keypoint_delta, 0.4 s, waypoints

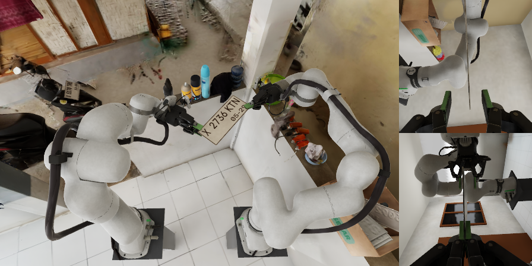R 212 796 587, -88 0 -48, 1 100 0, 4. L -4 810 471, 86 -3 -51, -5 -100 -1, 50. Camera 1186, -1 87 49, 100 1 0

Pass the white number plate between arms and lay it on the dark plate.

R500500500500504500500495500 L499498498500495501500504502
